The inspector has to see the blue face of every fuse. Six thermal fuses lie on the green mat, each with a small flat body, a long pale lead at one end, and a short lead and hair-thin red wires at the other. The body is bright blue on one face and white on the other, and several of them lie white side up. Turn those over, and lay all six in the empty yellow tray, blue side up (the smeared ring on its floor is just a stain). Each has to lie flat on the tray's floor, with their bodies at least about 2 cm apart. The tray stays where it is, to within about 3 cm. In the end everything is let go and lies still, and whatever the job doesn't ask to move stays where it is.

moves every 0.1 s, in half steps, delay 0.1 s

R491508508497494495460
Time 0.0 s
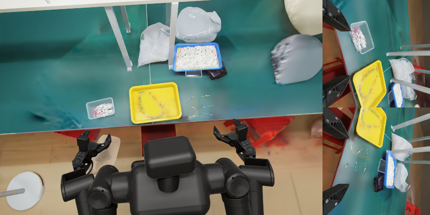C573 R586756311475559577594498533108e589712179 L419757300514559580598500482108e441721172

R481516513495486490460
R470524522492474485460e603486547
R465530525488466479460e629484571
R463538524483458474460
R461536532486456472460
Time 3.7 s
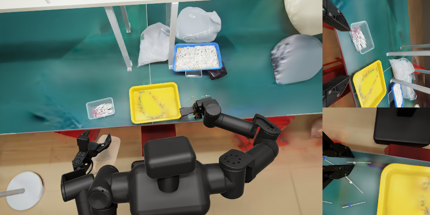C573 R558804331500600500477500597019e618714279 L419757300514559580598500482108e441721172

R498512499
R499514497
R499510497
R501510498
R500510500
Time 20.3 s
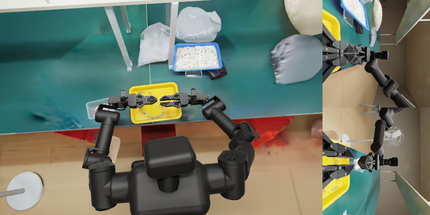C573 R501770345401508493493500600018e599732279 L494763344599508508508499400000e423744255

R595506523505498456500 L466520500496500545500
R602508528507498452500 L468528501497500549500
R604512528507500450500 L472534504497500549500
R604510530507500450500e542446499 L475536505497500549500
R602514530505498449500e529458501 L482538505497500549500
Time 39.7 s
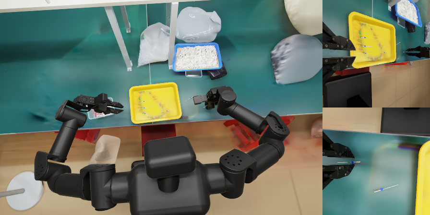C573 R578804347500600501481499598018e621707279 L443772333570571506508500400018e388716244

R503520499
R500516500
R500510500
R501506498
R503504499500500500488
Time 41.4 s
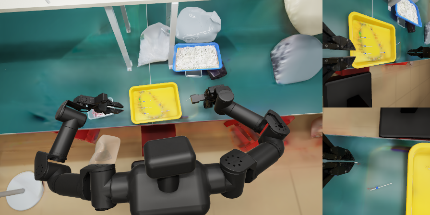C573 R572796347501600499484501599006e619707282 L443772333570571506508500400018e388716244

R367474509502500501500e430544551
R369484510e417544552
R367498505
R374502509501502503500
R376508509
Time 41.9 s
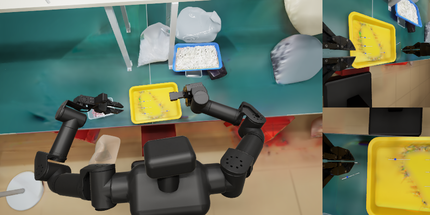C573 R541792348501600500485500599006e601716294 L443772333570571506508500400018e388716244

R376512509502502501500
R386518509
R393522507500502500500
R424524508
R446524506
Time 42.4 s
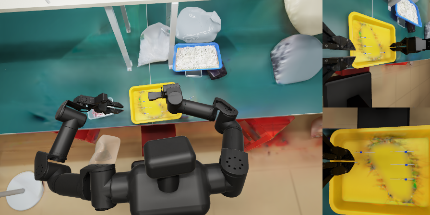C573 R512797349500600500487500599006e576721301 L443772333570571506508500400018e388716244

R474522504
R485520500
R495510503
R497502501
R499498504
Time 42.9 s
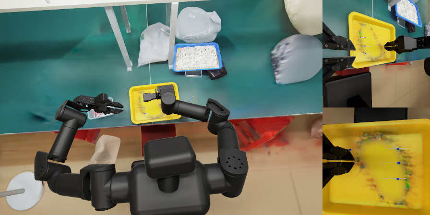C573 R507802349500600500487500599006e569723301 L443772333570571506508500400018e388716244

R499498504
R499498504
R499498504
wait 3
R499508502
R497518501
R499522497
R501520498
R501514498
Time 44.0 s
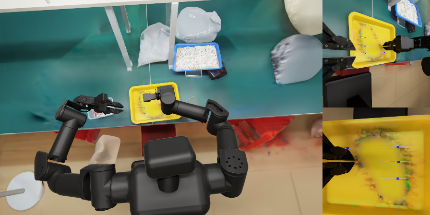C573 R506804350500600500487500599006e568724300 L443772333570571506508500400018e388716244

R501512498
R499508497
R501506498
R501502498500500500514
R501502498500500500508
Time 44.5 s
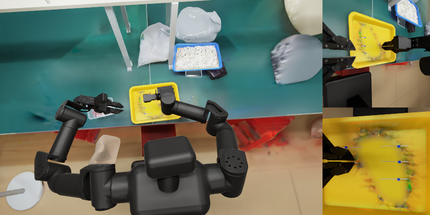C573 R506806350500600500487500599007e567725300 L443772333570571506508500400018e388716244

R501500498500500500505
hold
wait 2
R504480501500498500505
R504456501500494500505
R525428514502488501500
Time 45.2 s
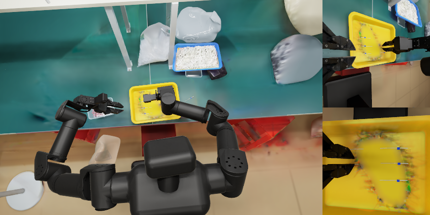C573 R506804349500600499486501599016e570724300 L443772333570571506508500400018e388716244

R548412519502482501500
R588434534503480499500
R611462539503478499500e606452497
R630492538502480501500e606460483
R629502542502480501500
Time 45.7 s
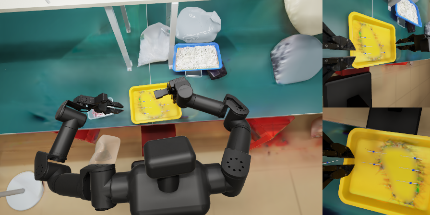C573 R525790355500600500468500595018e588714302 L443772333570571506508500400018e388716244

R623520536501482498500
R617530534501482498500
R587536523500486500500
R564534518500492500500
R530530505
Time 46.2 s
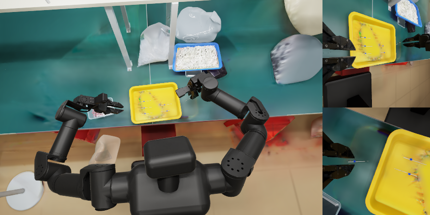C573 R551796363499600501453499588018e604709296 L443772333570571506508500400018e388716244

R518526502
R504516499
R500506500
R496502501
hold
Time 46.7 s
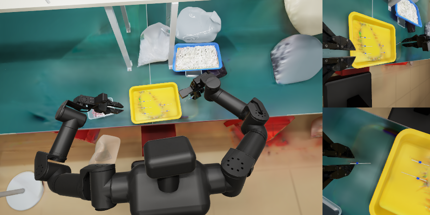C573 R554800364500600500452500588018e604710296 L443772333570571506508500400018e388716244

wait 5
R497506497
R493512496
R494518494
R495522496
R499524497
R501526498
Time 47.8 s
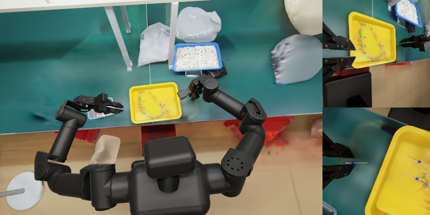C573 R553804363499600500452499588018e603711296 L443772333570571506508500400018e388716244

R501520498
R501516498
R501510498
R503506499
R501504498501500498488
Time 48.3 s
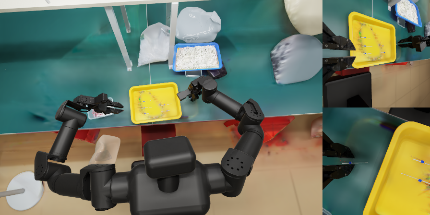C573 R553808363499600500452499588018e602713296 L443772333570571506508500400018e388716244

R501504498501500498488
R501504496498500499492
R501504496
R504504495
R503504497
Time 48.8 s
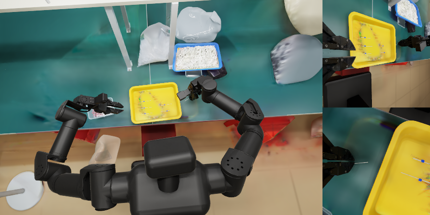C573 R552808363500600501452499588006e601712296 L443772333570571506508500400018e388716244

R503504497
R501484496500504500506
R501464496500506500500
R483432501500512500500
R465410506502518501500
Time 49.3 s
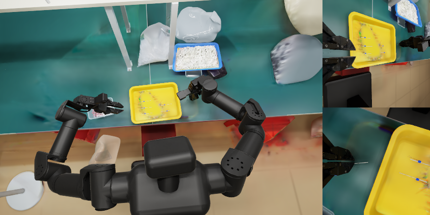C573 R552803362500600499455501589006e601712296 L443772333570571506508500400018e388716244

R419426506504520501500
R390454504502520501500
R367484496501518503500e406530532
R372500500501520503500e394532526
R382522495499520502500
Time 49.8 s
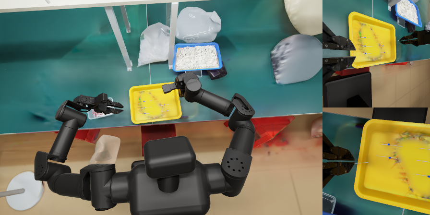C573 R530792363501600501474500596006e589713302 L443772333570571506508500400018e388716244

R394530496500520500500
R426534496500514500500
R451532497500510500500
R479528500500508500500
R487522500
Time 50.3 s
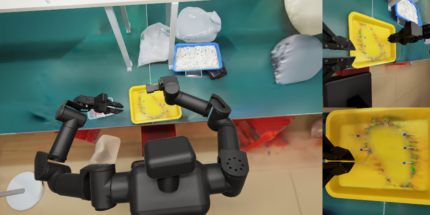C573 R510799362500600501487499599006e568719304 L443772333570571506508500400018e388716244

R497512501
R498504499
hold
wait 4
R499510502
R499520502
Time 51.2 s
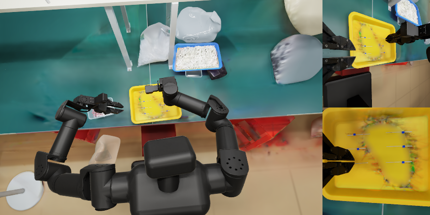C573 R509802362500600501488499599006e566720304 L443772333570571506508500400018e388716244

R501522498
R501518498
R500512500
R500510500
R500506500
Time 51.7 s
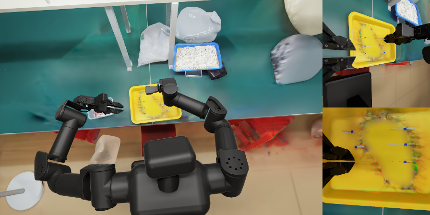C573 R509806362500600501488499599006e564721303 L443772333570571506508500400018e388716244

R501504498
R501502498500500500514
R500500500498500499508
R500500500500500500505
hold
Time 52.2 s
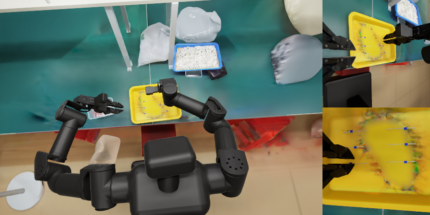C573 R509807362500600500488500599014e564721303 L443772333570571506508500400018e388716244

hold
R504500501
R504482501500500500505
R504464499500500500505
R510432503
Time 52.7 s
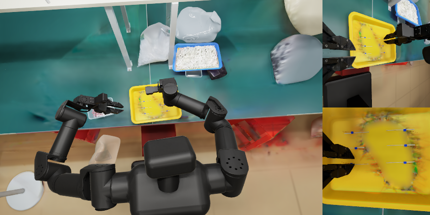C573 R509804362500600500488500599016e566720303 L443772333570571506508500400018e388716244

R516412501e540456525
R532408504e556450524
R546410502
R544436499
R535456501
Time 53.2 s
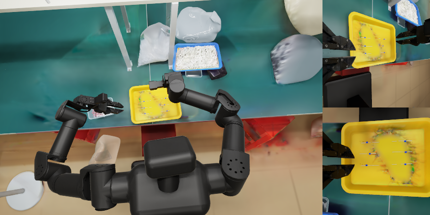C573 R517785361500600500488500599018e577712307 L443772333570571506508500400018e388716244

R526472498
R519480500
R508490500e511482505
R502496501e502484507
R501496503
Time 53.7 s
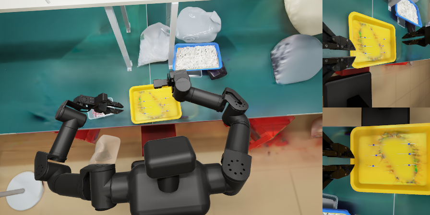C573 R522779360499600500488500599018e583708307 L443772333570571506508500400018e388716244

hold
hold
hold
hold
hold
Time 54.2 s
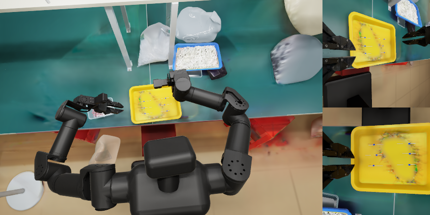C573 R522779361500600501488499599018e583707308 L443772333570571506508500400018e388716244

hold
hold
hold
hold
hold
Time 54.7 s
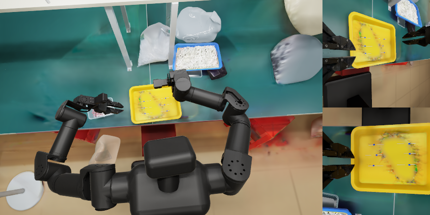C573 R522779361500600501488499599018e583707308 L443772333570571506508500400018e388716244

hold
hold
hold
hold
hold
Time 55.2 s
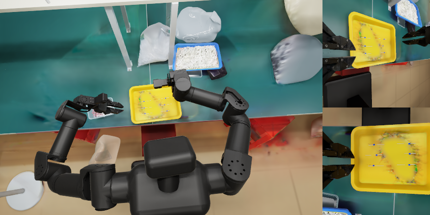C573 R522779361500600501488499599018e583707308 L443772333570571506508500400018e388716244

done
